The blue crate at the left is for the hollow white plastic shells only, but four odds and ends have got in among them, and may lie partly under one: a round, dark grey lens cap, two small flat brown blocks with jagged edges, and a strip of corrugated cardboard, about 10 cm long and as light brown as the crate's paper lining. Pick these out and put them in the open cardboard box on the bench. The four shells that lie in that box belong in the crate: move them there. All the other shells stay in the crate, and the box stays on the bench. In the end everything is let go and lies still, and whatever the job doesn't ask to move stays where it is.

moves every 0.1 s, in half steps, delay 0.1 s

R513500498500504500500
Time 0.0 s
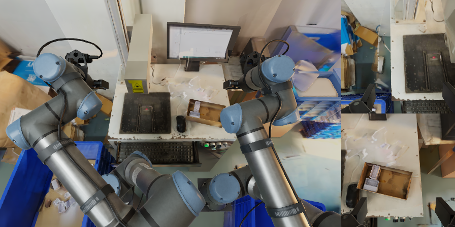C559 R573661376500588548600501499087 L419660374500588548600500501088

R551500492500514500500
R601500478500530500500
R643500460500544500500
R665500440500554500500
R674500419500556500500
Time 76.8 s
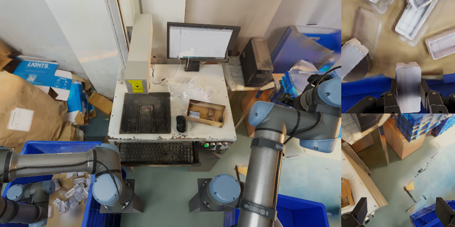C559 R627661349528588539580501441087 L296834283486599501487500401031

L498516500
L498516500
L500516500
L500514500
L500514500
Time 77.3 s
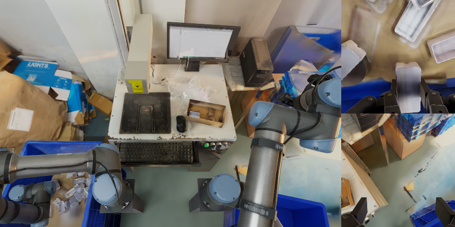C559 R627661349528588539580501441087 L296837283486599502487500401031

L500512500
L500512500
L500510500
L500508500
L500508500
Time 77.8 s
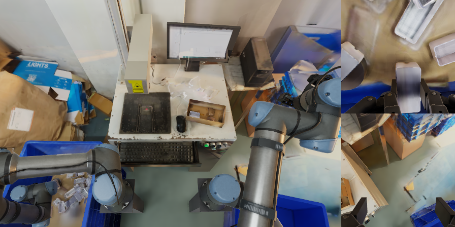C559 R627661349528588539580501441087 L296840283486599502487500401031

L498508500
L500508500
L500506500
L500506500
L500506500
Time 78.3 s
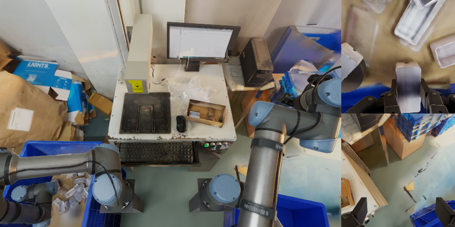C559 R627661349528588539580501441087 L296841283486599502487500401031

L500506500
L500506500
L500506500
L500506500
L500506500
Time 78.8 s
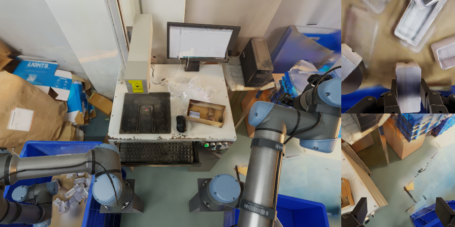C559 R627661349528588539580501441087 L296842283486599502487500401031

L500506500
L500504500
hold
hold
hold
L500500500500500500514
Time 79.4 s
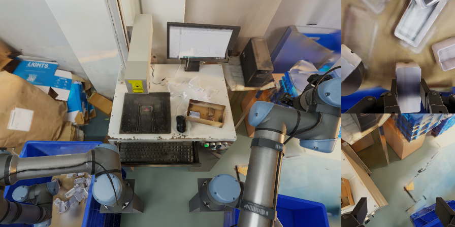C559 R627661349528588539580501441087 L296843283486599502487500401031

L500500500500500500512
L500488500500500500513
L500476500500500500505
L500466500
L498464500
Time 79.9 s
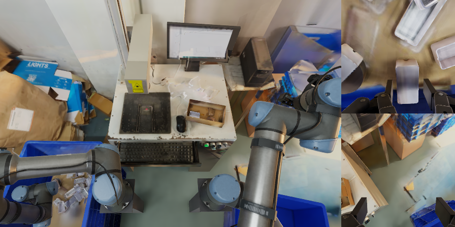C559 R627661349528588539580501441087 L296840283486599502487500401044

L498466500
L498478500
L498490500
hold
hold
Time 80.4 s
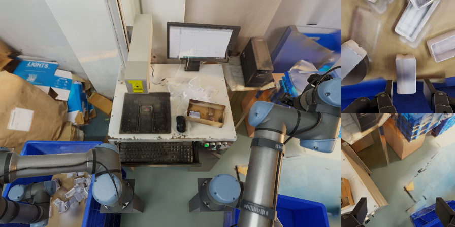C559 R627661349528588539580501441087 L296836283486599502487500401044

L498496530
L501490604503500496500
L511484694504500491500
L529478749502500488500
L545478740500500490500
L545484670
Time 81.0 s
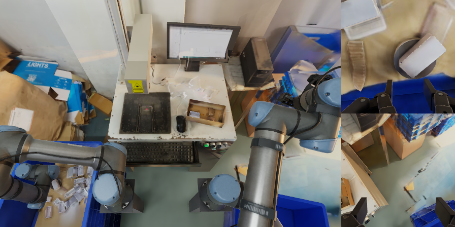C559 R627661349528588539580501441087 L301833323493600503488502401044

L525492579
L506496520
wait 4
L498510502
L497522504
L497524504
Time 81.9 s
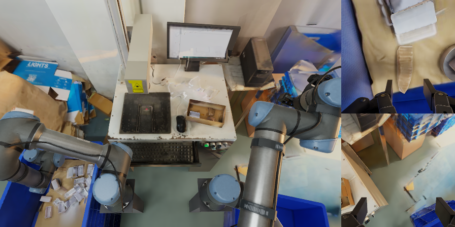C559 R627661349528588539580501441087 L303833333493600503488502401044

L500524502
L500524500
L500528500
L500526500
L500524500
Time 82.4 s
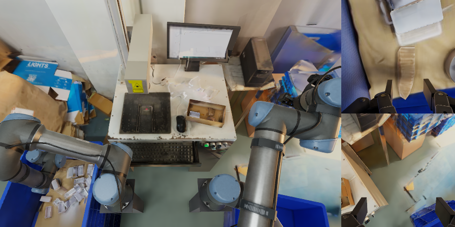C559 R627661349528588539580501441087 L303838334493600503488502401044

L500522500
L500516500
L500514500
L500514500
L500516500
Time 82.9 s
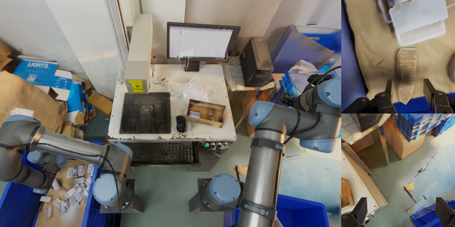C559 R627661349528588539580501441087 L303842334493600503488502401044

L500514500
L502514500
L502512500
L502512500
L500510500
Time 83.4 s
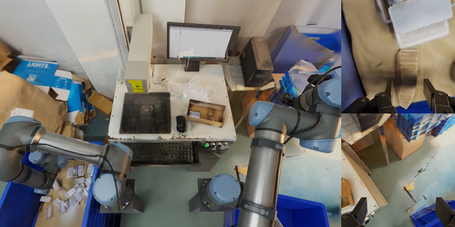C559 R627661349528588539580501441087 L303844334493600503488502401044

L500510500
L500508500
L502508500
L502508500
L502508500
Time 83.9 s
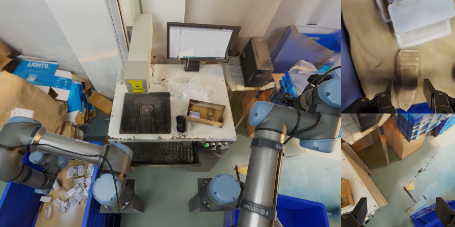C559 R627661349528588539580501441087 L303845334493600503488502401044

L500508500
L500508500
L500508500
L502508500
L502510500
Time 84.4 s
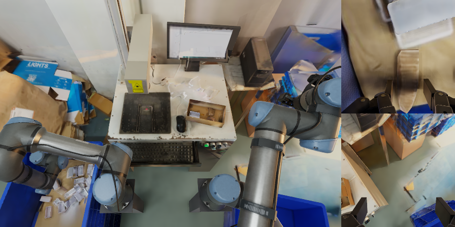C559 R627661349528588539580501441087 L302847334493600503488502401044

L502510500
L500506500
hold
hold
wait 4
L502502500500500498470
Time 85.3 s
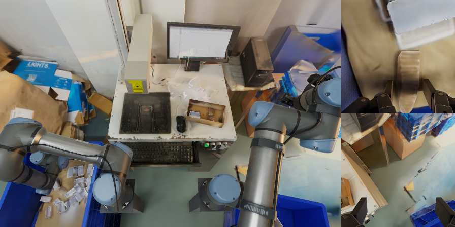C559 R627661349528588539580501441087 L302848334493600503488502401044

L502500500500500500470
L500500500500500500472
L500498500500500500486
L500500500500500500486
L500498500500500500486
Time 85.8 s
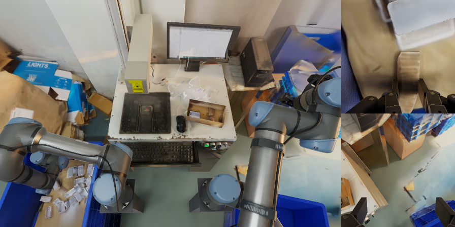C559 R627661349528588539580501441087 L303848334494600503488502401029

L500486500
L502476498
L500466498
L500464498
L500466498
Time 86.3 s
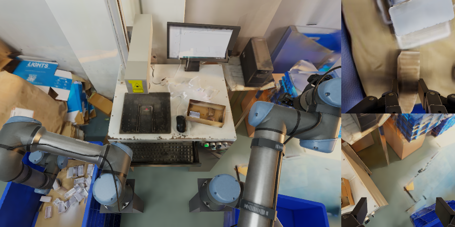C559 R627661349528588539580501441087 L303843334494600503488502401029

L500466498
L500466498
L500464498
L500464500
L500466500
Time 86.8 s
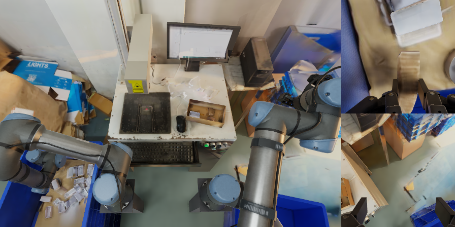C559 R627661349528588539580501441087 L304836334494600503488502401029

L498478500
L498490500
hold
hold
L500490498
L503466496
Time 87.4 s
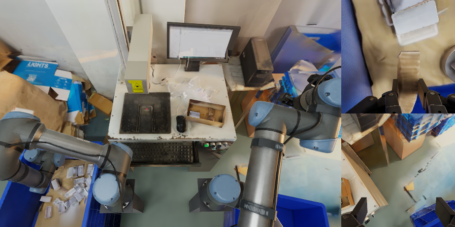C559 R627661349528588539580501441087 L304833334494600503488502401029

L511434494
L520400492498500498490
L533376488
L548356483498498498490
L567346481
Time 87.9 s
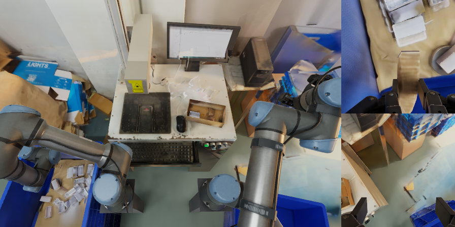C559 R627661349528588539580501441087 L310810332495600502488502401029

L586344479498498498490
L603350476499498496490
L618362473
L626378473498498498490
L634398474498498498490
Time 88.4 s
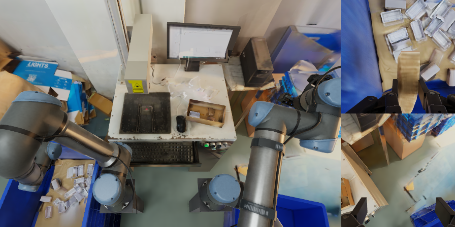C559 R627661349528588539580501441087 L334777326497600502489501401029

L631418476
L625438477498498498490
L612456480
L595472483498498498490
L572484488
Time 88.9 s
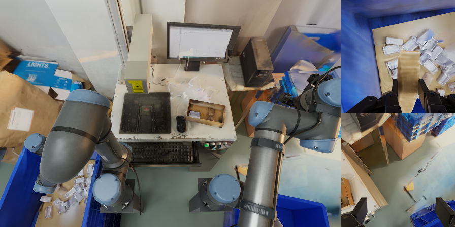C559 R627661349528588539580501441087 L362763321499600501491500400029

L542492492
L519498496
L505500497
hold
hold
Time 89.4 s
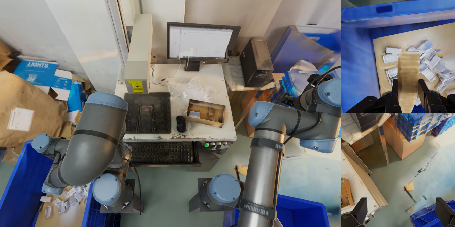C559 R627661349528588539580501441087 L367762320500600500491500400029

hold
L502500502498502500490
L507498514498506500490
L516494530500514500490
L526490544500522498490
L537486559500528500490
L549484569500534500490
L562480578500540500490
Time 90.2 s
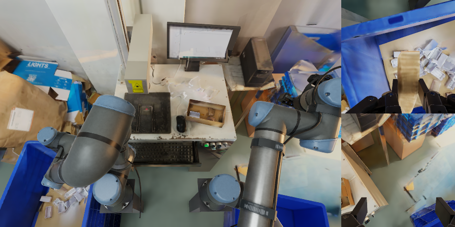C559 R627661349528588539580501441087 L374760331500600500474500403029

L573478582500546500490
L588476587500550500490
L605474587500554500490
L618470581500558500490
L632468574500560500490
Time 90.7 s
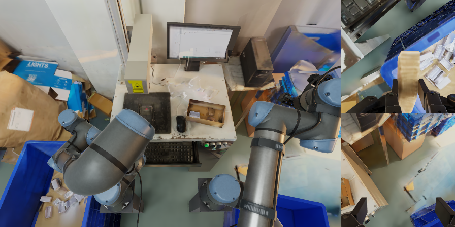C559 R627661349528588539580501441087 L392755348500600499442500419029

L644466564500562500490
L655466552500564500490
L664464538500566500490
L667464522500566500490
L669464504500566500490
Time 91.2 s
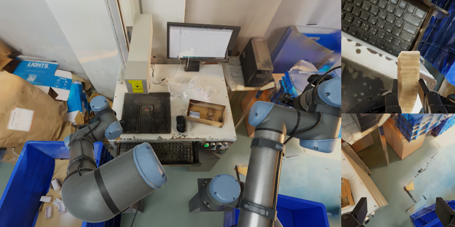C559 R627661349528588539580501441087 L431746361500600499407500463029

L668464487500564500490
L663464470500564500490
L655464458500562500490
L644466444502560500490
L632466435502556500490
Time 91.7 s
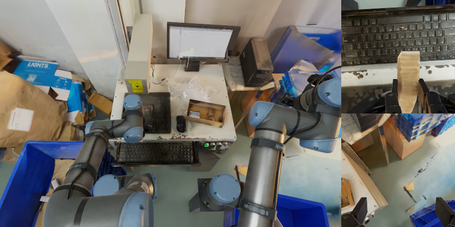C559 R627661349528588539580501441087 L468738354500600500401500512029

L617468428500554500490
L603470427500550500490
L589474426500544500490
L575478432500538500490
L559480439500532500490
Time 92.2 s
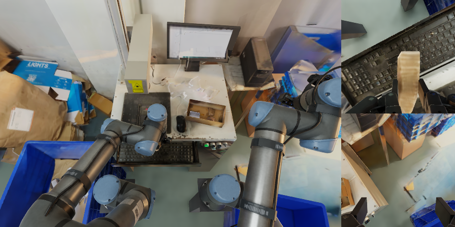C559 R627661349528588539580501441087 L489732339500600500411500546029

L545484448500526500490
L531488459500520500490
L519494477500512500490
L508496491
hold
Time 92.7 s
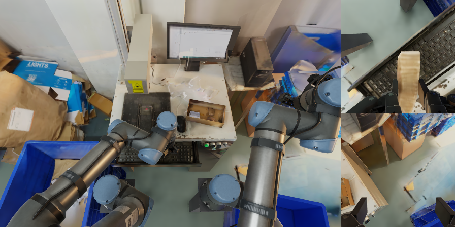C559 R627661349528588539580501441087 L497729329499600500420500560029

hold
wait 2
L507496507
L523486529500504498490
L547474561500506498490
L575466593500510498490
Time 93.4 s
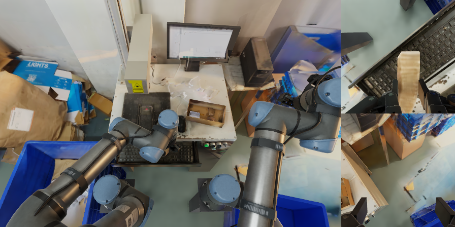C559 R627661349528588539580501441087 L501727334500600501421500562029

L600468618500512498490
L621476639501514496490
L639492649501516494490
L652512654501516494490
L659534651501518496490
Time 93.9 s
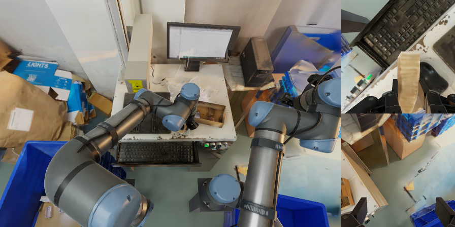C559 R627661349528588539580501441087 L529722366503600501429501570029

L659554641501516496490
L652570625501516496490
L638578604501514496490
L614576580500512498490
L588564557500510498490
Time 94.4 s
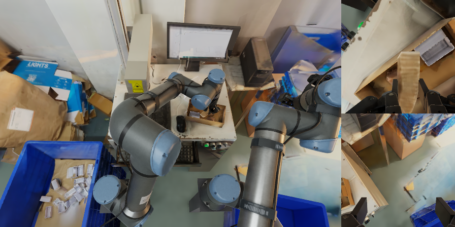C559 R627661349528588539580501441087 L562737393506600502438502578029

L554542534500506498490
L524520513
L506506501
hold
hold
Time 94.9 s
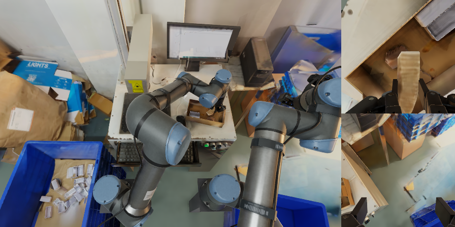C559 R627661349528588539580501441087 L569742397507600502440503580029

hold
L500514500
L500524500
L500530500
L500528500
L500526500
L500522500
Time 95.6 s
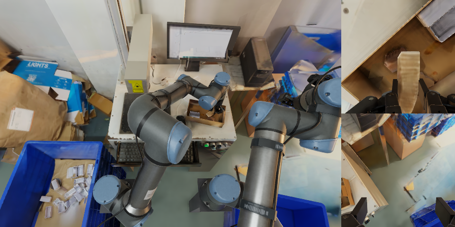C559 R627661349528588539580501441087 L569747398507600502440503580029

L500516500
L500516500
L500516500
L500516500
L500514500
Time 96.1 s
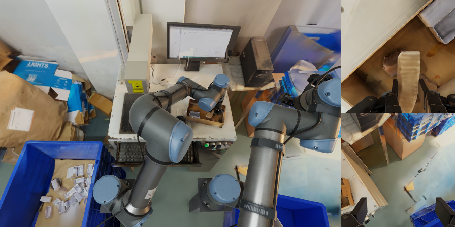C559 R627661349528588539580501441087 L569751398507600502440503580029

L500514500
L498512500
L498510498
L500510500
L500510500
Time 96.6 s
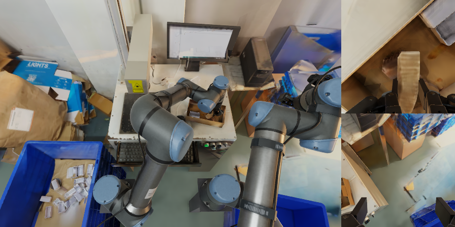C559 R627661349528588539580501441087 L569753397507600502440503580029

L500508500
L500506500
L500506500
L500508500
L500508500
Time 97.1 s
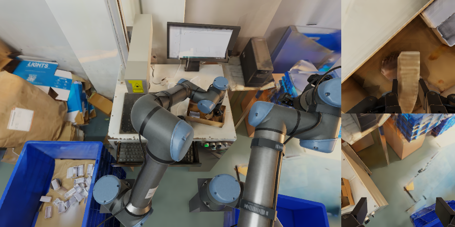C559 R627661349528588539580501441087 L569754398507600502440503580029

L500508500
L500506500
L500506500
L500506500
L500508500
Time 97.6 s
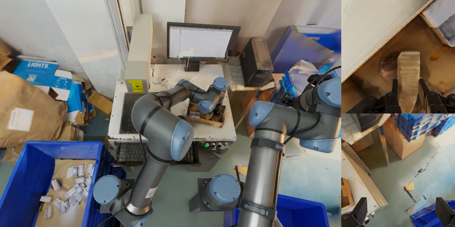C559 R627661349528588539580501441087 L569756398507600502440503580029

L498508500
L498506498
hold
hold
hold
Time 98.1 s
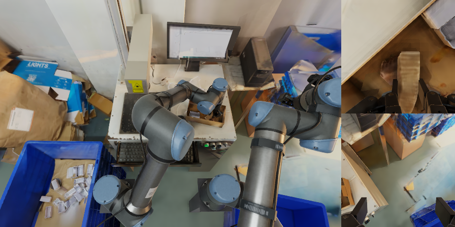C559 R627661349528588539580501441087 L569757397507600502440503580029

hold
L500500500500500500514
L500500500500500500506
L500488500500500500506
L500476500
L502464502
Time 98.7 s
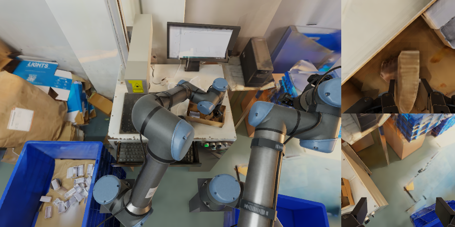C559 R627661349528588539580501441087 L569755397507600502440503580035

L502470502
L502484502
L500494500
hold
hold
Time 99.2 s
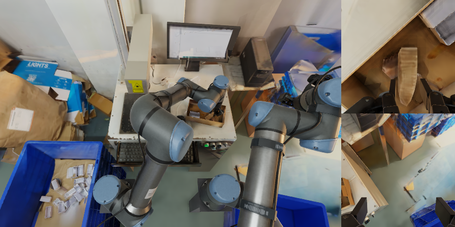C559 R627661349528588539580501441087 L569752397507600502440503580035

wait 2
L498496502
L491496502502508502500
L480492506502518502500
L467490510501528504500
L459486512501534504500
L455486511501540504500
L449484512503546505500
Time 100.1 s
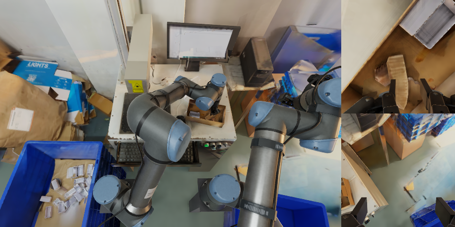C559 R627661349528588539580501441087 L563750399505600501455501590035

L447484512501550504500
L445482511501550504500
L445484511499550504500
L445484509501548504500
L449486508501544504500
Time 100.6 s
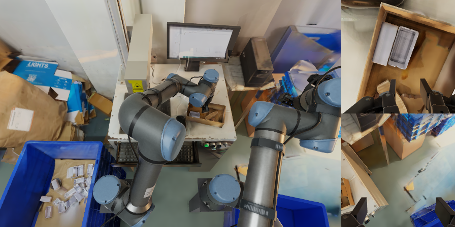C559 R627661349528588539580501441087 L550746401502600501497500600035

L454486505499540504500
L462490505499534504500
L471492502499526504500
L481496502500514502500
L489498502
